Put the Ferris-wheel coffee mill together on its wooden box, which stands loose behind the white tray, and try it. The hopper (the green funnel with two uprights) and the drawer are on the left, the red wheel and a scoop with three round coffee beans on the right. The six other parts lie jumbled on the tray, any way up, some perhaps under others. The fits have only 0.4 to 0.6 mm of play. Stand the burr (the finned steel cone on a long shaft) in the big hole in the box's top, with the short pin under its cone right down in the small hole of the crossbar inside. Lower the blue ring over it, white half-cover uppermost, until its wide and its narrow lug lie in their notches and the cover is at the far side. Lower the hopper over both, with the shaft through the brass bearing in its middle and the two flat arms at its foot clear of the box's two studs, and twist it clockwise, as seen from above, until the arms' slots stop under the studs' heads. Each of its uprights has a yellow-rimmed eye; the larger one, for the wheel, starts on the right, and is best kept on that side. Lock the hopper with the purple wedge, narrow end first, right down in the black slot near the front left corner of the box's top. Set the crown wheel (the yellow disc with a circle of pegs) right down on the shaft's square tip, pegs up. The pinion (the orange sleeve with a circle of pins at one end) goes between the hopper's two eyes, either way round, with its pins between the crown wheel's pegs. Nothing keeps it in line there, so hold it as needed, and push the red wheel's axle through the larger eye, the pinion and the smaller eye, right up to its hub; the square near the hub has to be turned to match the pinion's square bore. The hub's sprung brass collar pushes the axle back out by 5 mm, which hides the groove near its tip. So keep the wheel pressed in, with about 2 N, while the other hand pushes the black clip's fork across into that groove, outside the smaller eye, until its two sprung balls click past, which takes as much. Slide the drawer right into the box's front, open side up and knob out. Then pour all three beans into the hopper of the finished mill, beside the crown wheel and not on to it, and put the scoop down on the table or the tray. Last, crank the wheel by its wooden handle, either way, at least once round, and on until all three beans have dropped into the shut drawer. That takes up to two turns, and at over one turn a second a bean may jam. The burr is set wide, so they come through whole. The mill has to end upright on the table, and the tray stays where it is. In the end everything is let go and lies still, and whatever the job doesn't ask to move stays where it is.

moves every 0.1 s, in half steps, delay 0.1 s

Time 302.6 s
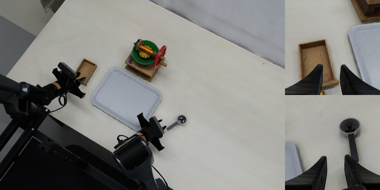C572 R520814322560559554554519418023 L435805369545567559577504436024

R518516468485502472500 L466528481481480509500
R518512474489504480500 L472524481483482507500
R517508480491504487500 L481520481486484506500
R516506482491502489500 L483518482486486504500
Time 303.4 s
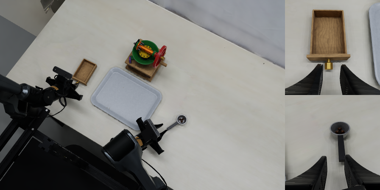C572 R521816319570550550557503418023 L427812364529579554588500452024

R512506487 L493512489494494505500
R514506488 L491512487492494504500
R511504491 L491512489492494504500
R508504494 L494508492
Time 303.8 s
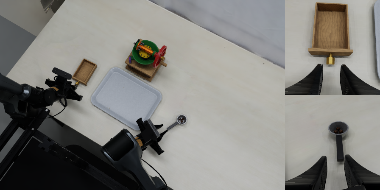C572 R521816318571550550556502417023 L426814363526581553590499456024

R506504495 L497504495
R505502497 L499502496
R503502497
hold
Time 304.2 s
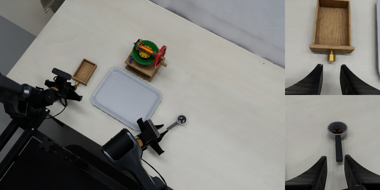C572 R522816318571550549556501417023 L425814362525582552590499457024

hold
hold
hold
hold
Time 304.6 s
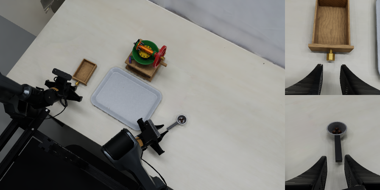C572 R522816318572550549556501417023 L425814362525582551590500456024

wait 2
R519512512 L504516514
R540524525500498500500 L509532526
R545526531 L512538529
R536526532501492503500 L511538524
R521516525502494501500 L505530516
